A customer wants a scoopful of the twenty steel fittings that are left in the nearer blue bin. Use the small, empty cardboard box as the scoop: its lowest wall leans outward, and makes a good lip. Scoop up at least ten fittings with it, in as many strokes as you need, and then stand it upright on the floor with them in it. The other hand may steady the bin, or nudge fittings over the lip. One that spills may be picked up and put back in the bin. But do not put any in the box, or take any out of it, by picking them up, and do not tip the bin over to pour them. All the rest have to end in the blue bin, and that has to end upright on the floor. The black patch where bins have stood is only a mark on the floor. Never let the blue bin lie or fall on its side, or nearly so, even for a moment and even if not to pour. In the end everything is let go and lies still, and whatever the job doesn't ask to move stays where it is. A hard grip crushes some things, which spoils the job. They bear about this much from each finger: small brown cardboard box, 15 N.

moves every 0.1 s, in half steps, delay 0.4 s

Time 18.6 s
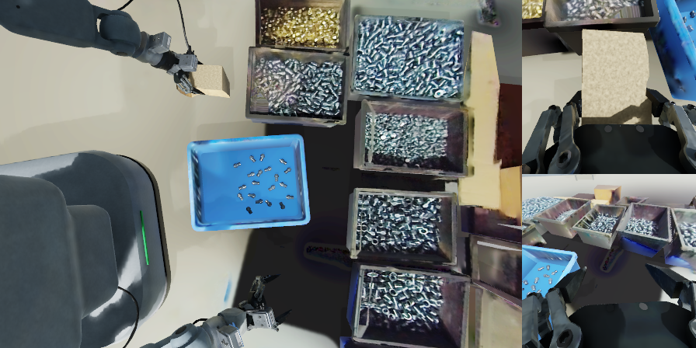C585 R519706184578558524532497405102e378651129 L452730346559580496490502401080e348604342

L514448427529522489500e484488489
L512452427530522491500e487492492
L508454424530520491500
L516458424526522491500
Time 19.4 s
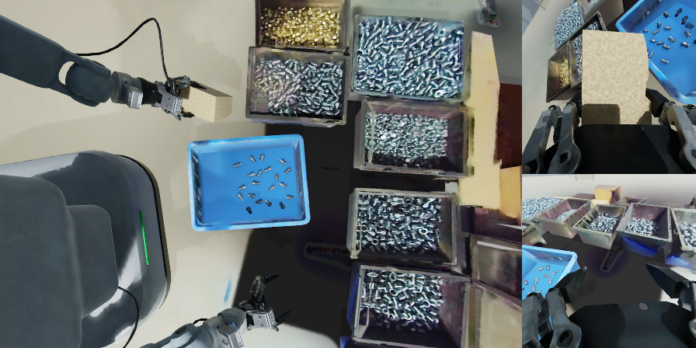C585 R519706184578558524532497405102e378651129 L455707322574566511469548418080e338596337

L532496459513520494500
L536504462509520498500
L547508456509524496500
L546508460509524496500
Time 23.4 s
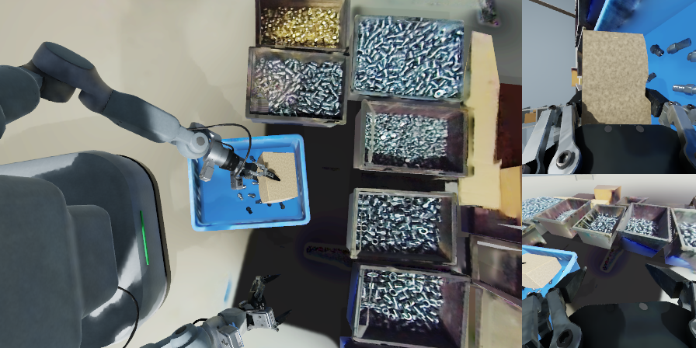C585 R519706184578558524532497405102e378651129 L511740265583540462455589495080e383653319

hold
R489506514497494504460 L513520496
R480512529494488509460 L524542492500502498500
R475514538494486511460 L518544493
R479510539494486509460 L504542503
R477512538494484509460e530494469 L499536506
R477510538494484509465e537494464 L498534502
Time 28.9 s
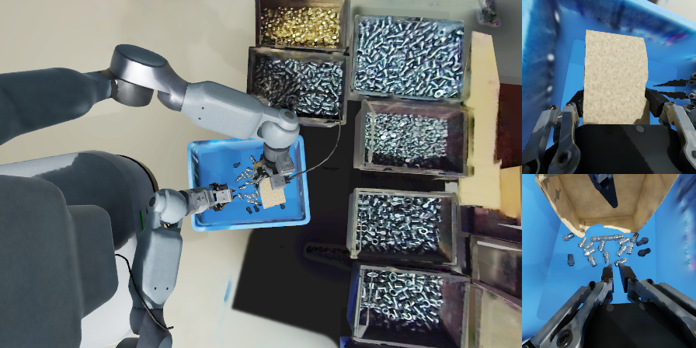C585 R478752254553584513524500403013e429665158 L505744261494588453405480475080e430647315

R506504479499508506505
R510514459498516512505 L500502500
R512510470499512508500 L500506500
R508506477501510506500 L500508500
R505508474500512508500 L500510500
R509510471499512508500 L498510500
R505510483499508506500 L498510502e505492507
R503516493 L496508499e504492511
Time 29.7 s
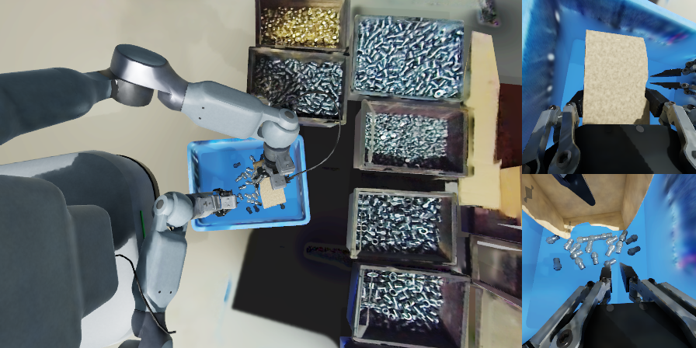C585 R479754248549587508516500401017e429665157 L505744261494588453405480475080e430647315

R500522498 L496506501
R500524500500498500500 L496504501
R502524502e514498503 L496504499
R500524502e515498505 L496504499
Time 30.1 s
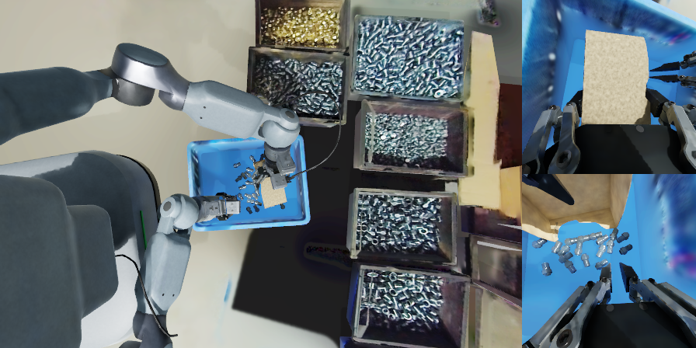C585 R481756244545589505510500401017e429665156 L506745261494588453405480475080e431647315

R504520503 L496506499
R499516504 L496506499
R498512502 L496506499
R496504499 L496506501
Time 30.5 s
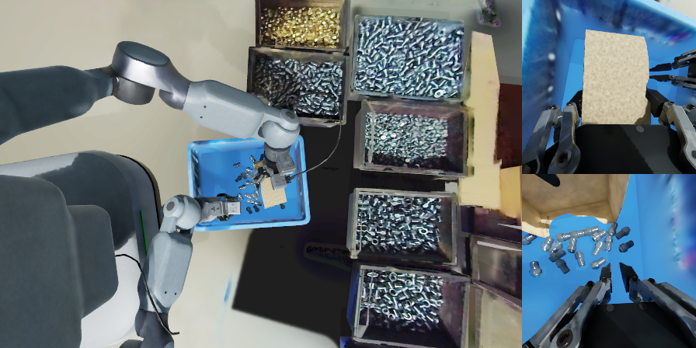C585 R481761244545589505510500401017e430665157 L506745261494588453405480475079e431646316

R496502497 L496504501
R494502497 L496504501
R496504499 L496504499
R496504499 L496504499
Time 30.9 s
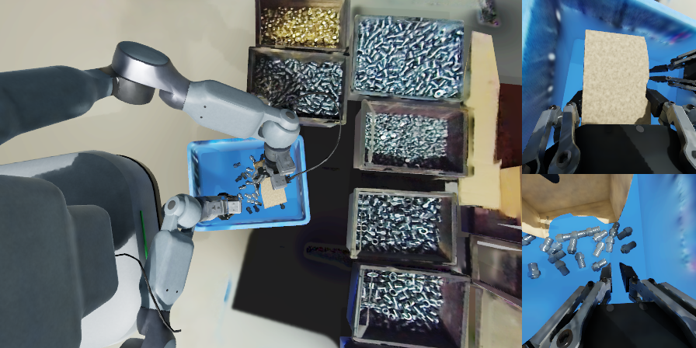C585 R481762244546589505510500401017e431665158 L506745261494588453405480475079e431646316

R496504501 L496504499
R496504501 L496504499
R496504499 L496506499
R496504499 L496506499
R496502501 L496506499
L496504501
R496500499 L496504501
L496504499
R496502501 L496504499
R496504501 L496504499
R496504501 L496504499
R498506500 L496506499
R498506500 L496506499
R496500499 L496506499
R496492499 L496506501
R505494507502492502500 L496504501
R514498515502486500500 L496504501
R529498518501488494500 L496504499
R533500520502494490500 L496504499
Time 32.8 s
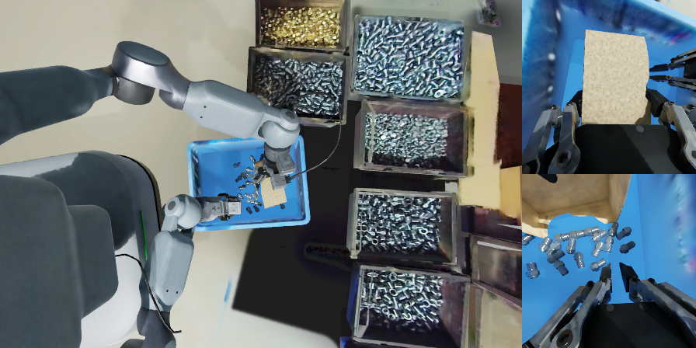C585 R481762244545589505511500401017e431665157 L506745261494588453405481475079e431646316

R532500522502496488500 L496504499
R532500524502496488500e521496520 L496504499
R530500522500496488500e523496521 L496504499
R534500523501496486500 L496504499
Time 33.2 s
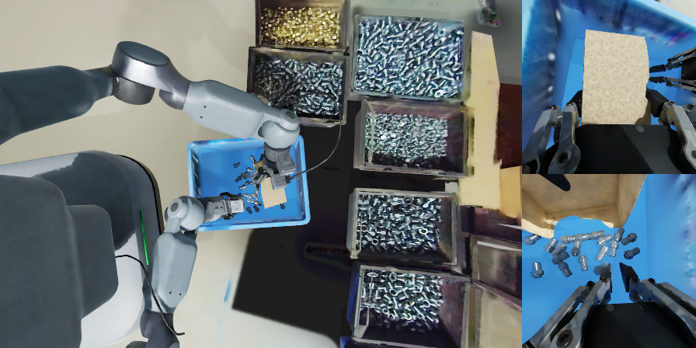C585 R484762246546588509517501402017e433664157 L506745261494588453405481475079e431646316

R534500525503494486500 L496504499
R532502522502494488500 L496506499
R528494515503496486500 L496506499
R520488514503496486500 L496506499
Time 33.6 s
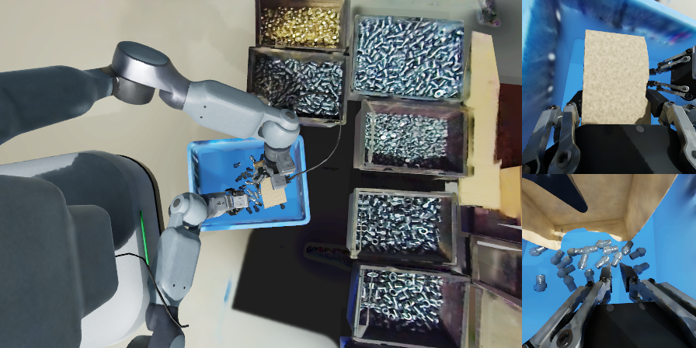C585 R491762250553584511520500402017e436664161 L506745261494588453405481475079e431646316

R520484514503494482507 L496506501
R523482519506492479507 L496506501
R501480504500498498510 L496506501
R480476488494506519507 L496504501
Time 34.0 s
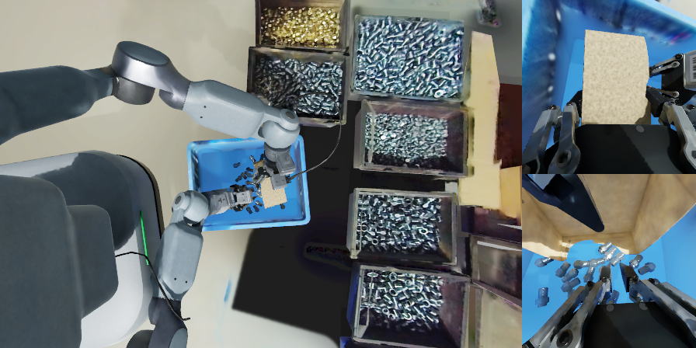C585 R496761254561578514523500403017e438663163 L506745261494588453405481475079e431646316

R460474499499504518500 L496504501
R451482509502500509500 L496504499
R440498505500498508500 L496504499
R449500503499498508500 L496504499
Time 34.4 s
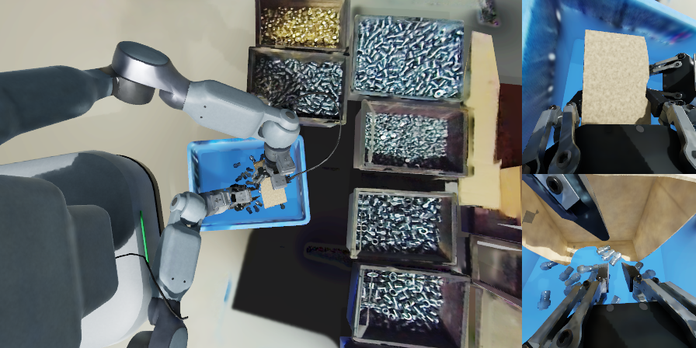C585 R497759254564576515525498403026e438663163 L506745261494588453405481475079e431646316

R465498504 L496504499
R467476502499500504484 L496504499
R464456499499500504484 L496504499
R476466508504498503489 L496504499
